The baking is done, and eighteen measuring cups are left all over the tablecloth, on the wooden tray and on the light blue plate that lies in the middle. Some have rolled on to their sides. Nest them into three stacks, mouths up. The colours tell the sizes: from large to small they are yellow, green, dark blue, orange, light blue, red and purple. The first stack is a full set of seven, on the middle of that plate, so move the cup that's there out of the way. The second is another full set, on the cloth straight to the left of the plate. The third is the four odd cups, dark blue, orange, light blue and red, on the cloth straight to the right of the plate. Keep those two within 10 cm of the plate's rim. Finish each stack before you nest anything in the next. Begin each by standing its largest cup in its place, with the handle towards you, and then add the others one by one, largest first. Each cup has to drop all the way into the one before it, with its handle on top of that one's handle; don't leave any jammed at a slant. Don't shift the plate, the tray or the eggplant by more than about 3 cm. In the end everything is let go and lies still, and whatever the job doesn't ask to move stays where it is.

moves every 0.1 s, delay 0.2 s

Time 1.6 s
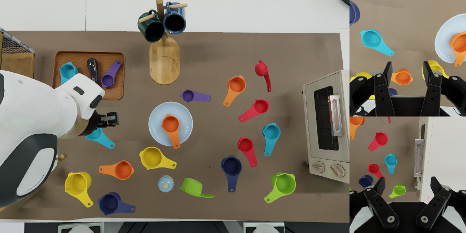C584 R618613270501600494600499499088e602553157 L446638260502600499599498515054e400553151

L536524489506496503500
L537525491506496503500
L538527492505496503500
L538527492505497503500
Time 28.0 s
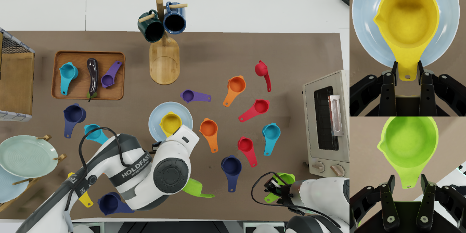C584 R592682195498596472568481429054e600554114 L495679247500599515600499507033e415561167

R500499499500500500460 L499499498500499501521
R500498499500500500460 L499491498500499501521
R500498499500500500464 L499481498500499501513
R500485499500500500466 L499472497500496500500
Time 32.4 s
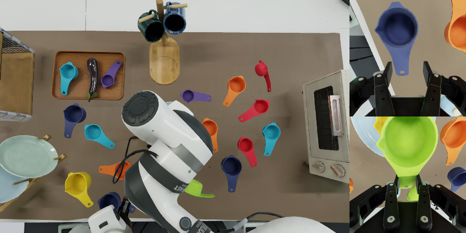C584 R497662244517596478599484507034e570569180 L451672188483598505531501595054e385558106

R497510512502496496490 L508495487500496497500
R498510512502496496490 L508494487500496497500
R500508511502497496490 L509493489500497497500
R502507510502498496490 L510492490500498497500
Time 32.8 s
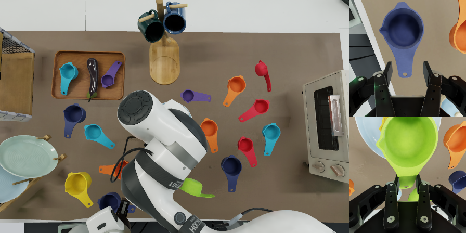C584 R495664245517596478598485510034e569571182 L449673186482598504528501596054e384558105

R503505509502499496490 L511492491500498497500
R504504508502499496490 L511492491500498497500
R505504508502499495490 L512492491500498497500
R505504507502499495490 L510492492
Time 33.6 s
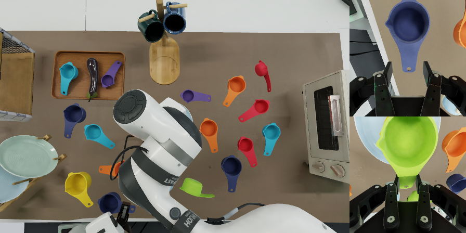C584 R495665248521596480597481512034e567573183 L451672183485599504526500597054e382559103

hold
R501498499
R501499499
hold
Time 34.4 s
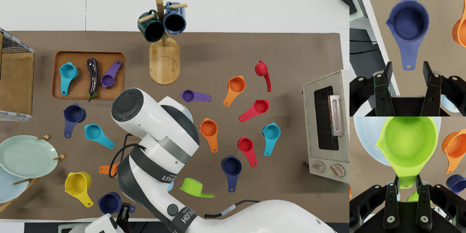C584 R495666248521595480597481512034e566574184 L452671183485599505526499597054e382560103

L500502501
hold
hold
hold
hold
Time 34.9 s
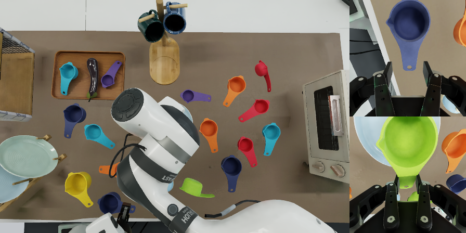C584 R495666248522595480597481512034e566574184 L452672183485599504525500597054e382559103

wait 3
R501499499 L500502501
R502499499 L499505501
R502499499 L499508502
L499511502
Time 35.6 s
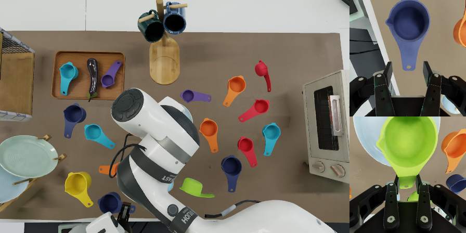C584 R495666248522595480597480512034e566574184 L452672183485599503525500597054e383559104

R501500500 L498514502
R501501500 L498515502
L497516501
L496514501
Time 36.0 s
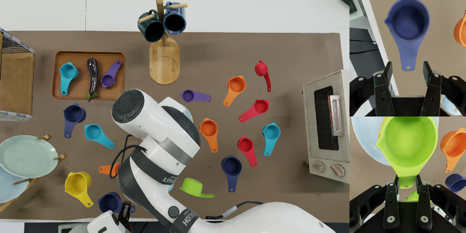C584 R496665248522595480597480512034e567573184 L452673184485599503525501597054e384558105

R500503501 L495514501
R500504501 L495514501
R500506501 L495515501
R499506501 L495514500
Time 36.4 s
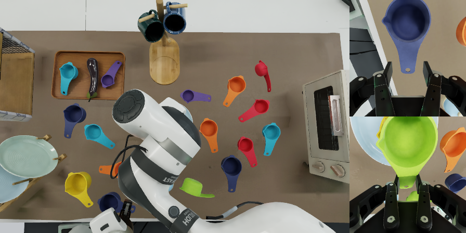C584 R496666248522595480597480512034e567573184 L452676184485599502525502597054e385558107

R499508501 L495514500
R499509501 L495514500
R499508502 L495512500
R498509502 L496512500
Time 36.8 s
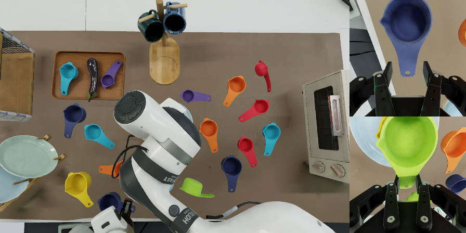C584 R497667247522595480597480512034e567573184 L452679184485599503525501597054e386557108

R498510502 L496511500
R498510502 L496510500
R497511502 L496509500
R497512503 L496508500
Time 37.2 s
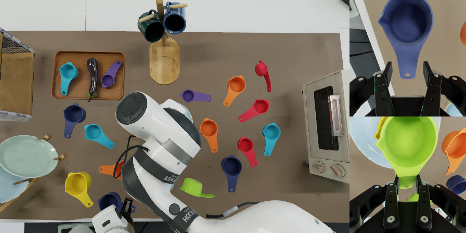C584 R497669247522595480597480512034e567573184 L451680184485599502525501597054e387557109

R497511503 L496507500
R497512503 L496506500
R496513503 L496506500
R496513503 L496506500
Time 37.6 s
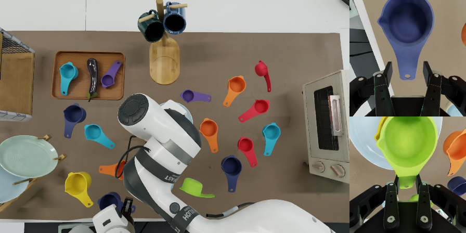C584 R497671247522595480597480512034e567573184 L451681184485599502525502597054e387556109

R496514504 L496505500
R496515504 L497503500
R496514504
R495512504
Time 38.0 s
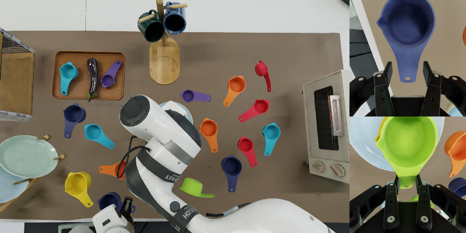C584 R497673247522595480597480512034e567573184 L450683184485599503525501597054e387556109

R495509504
R495507505
R495506505
R495506505
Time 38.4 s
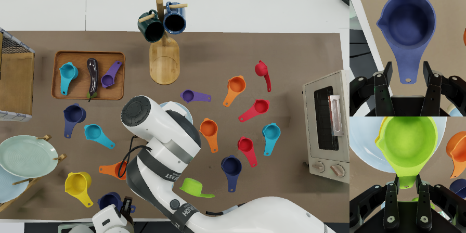C584 R497675247522595480597480512034e567574184 L450683184485599503525500597054e388556109

R496506505
R496504504
R496502504
R497500503
R498500502
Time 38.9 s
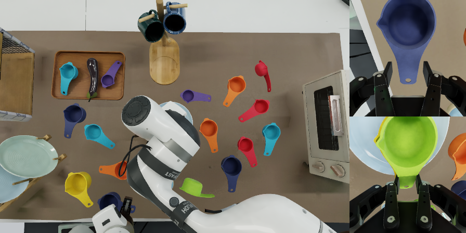C584 R497676247521596480597481512034e566574185 L450683184485599504525500597054e387557109

hold
hold
hold
hold
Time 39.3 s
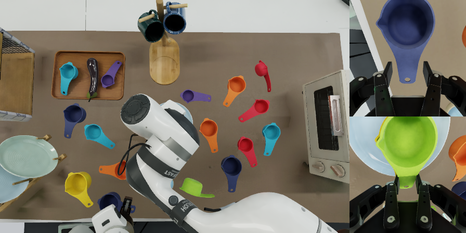C584 R496676248521596480597481512034e566575185 L451682184485599504525500597054e387557109

hold
hold
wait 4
R501499499500500500516 L499500499500501501460
R501499499500500500516 L500499499500501500460
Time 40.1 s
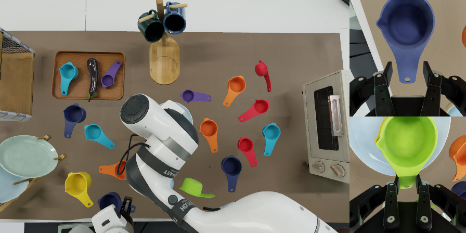C584 R496676248522596480597481512034e566575186 L450682184485599504525500597054e387557108

R500486500500500500516 L500499500500500500460
R499473501500500500509 L500498500500500500465
R509467498 L500486500500501500467
R520465494 L500473500500502500467
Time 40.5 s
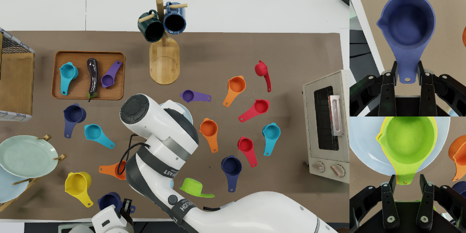C584 R496676248522595480597480512050e566575185 L450682184485599504526500597034e387557108

R533471489 L506462507500507500467
R543476485 L512454514500514499490
R550483480 L519458524500518498490
R553487477499498502500 L522464532500521499490
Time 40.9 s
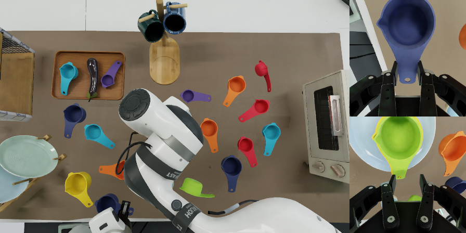C584 R501668249523595481597478510050e569572183 L451675185484599505529500596034e385558105

R552490476499498504500 L524474539499521501490
R550492475499498505500 L526480542498522502490
R550494475499499505500 L528487546497521503490
R550494475499499505500 L530492548497521503490
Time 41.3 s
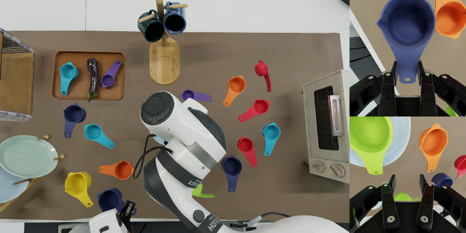C584 R515665247525595480597477511050e575565177 L456665192489599510547496588034e385558106

R550495475499499505500 L532496551497521503490
R549495476499499505500 L534498552497522502490
R548496476500499506500 L535500553497522502490
R548496476500499506500 L535500554498522501490
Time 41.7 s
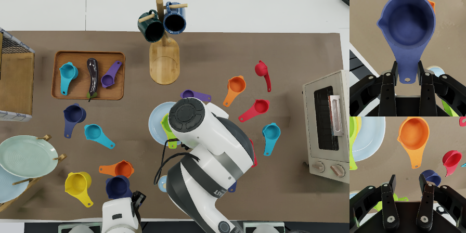C584 R529664243526594480596476511050e581559169 L463661202489599512563498577034e390555115

R548496476500499506500 L534501555498522501490
R548496476500500506500 L533502556499522501490
R547496476500500506500 L533503556499521501490
R546496476500500506500 L533503556499521501490
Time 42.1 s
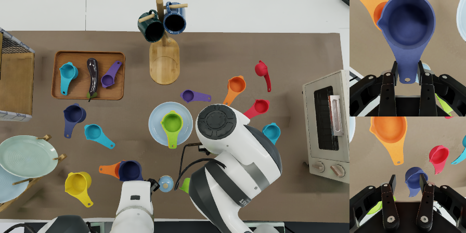C584 R542664240526594480596476511050e586555161 L472658213492599512578499563034e396552126

R546497476500499506500 L533505556499521502490
R545497476500499507500 L533506557499522502490
R539497478501499507500 L533508558499522502490
R533498479501499507500 L533510559499521501490
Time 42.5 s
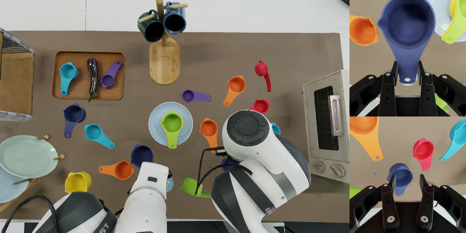C584 R556663236526594479596475511050e590553154 L480657224494599514589499546034e401552137

R520498482501499506500 L524511548500515501490
R514499484501499506500 L522513545500514501490
R510499487501499506500 L519514542500514501490
R509500489501499506500 L518514541501514501490
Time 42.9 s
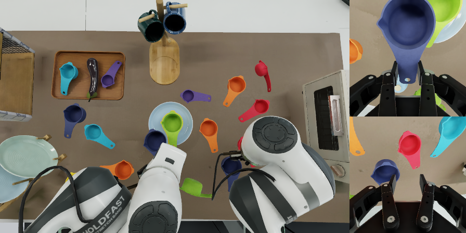C584 R564662234526594479596476511050e592551149 L487656234496599513595499532034e406553147

R508500490501499506500 L514513536501511502490
R507500490501499506500 L512517533501509502490
R506499490501499506500 L510519530501508502490
R505499490501499506500 L508520528501508501490
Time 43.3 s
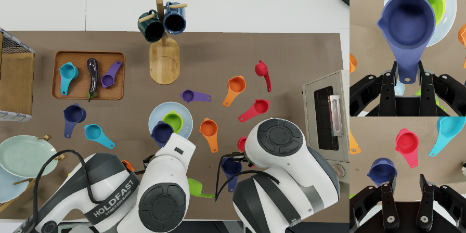C584 R565663233526594479596476511050e593551147 L492657240498599513598499521034e409555153

R504499491501499506500 L508520527501508501490
R504499491501499506500 L506520526501507501490
R504499491501499506500 L506519526501507501490
R504499491501499506500 L505519526501507501490
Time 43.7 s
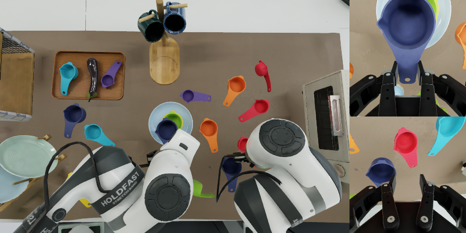C584 R566662233526594479596476511050e593551146 L494660242499599513599499516034e410556157

R504499490501500505500 L505518526501506501490
R502498492501500503500 L503517524501505502490
R501498494 L503515522501504502490
R499499497 L502513521501503501490
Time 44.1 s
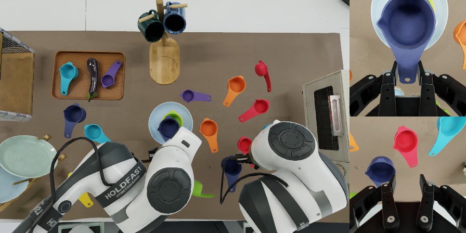C584 R567663232522595480597480512050e594551144 L494661244499599513599499512034e411557158

R498501500 L501512520501503501490
R498502502 L501512519501502501490
R498502502 L501512519
R498502502 L501512517
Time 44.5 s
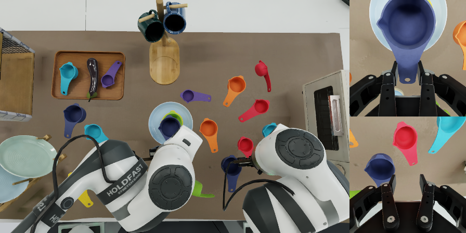C584 R568662230521596481597481512050e595551141 L495662245499599513599499511034e412558160

R498502502 L502511512
R498502502 L502507506
R498502502 L502502501
R498502503 L500498498
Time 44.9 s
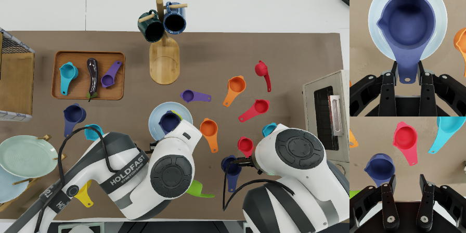C584 R568662230521596481597481512050e595551141 L495665249499599513600500509034e413559163

R498501503 L499496497
R498500503 L499496496
R498499503 L498496496
R499498502 L498497496
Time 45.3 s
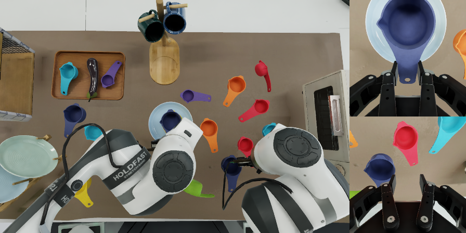C584 R567663230521596480597481512050e594551142 L495666250499599513600500509034e414559164

R500498501 L498497496
L498498496
L497500496
L496501496
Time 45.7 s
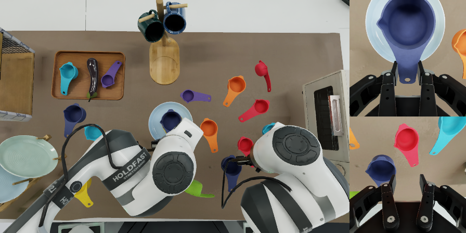C584 R567662231521596480597481512050e594551142 L496665250499599514600499509034e413559164

L496502496
L496502497
L497501498
hold
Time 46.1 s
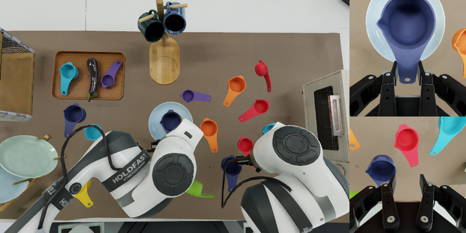C584 R567662231521596480597481512050e594551142 L495665249499599514600500509034e413559163

hold
hold
hold
hold
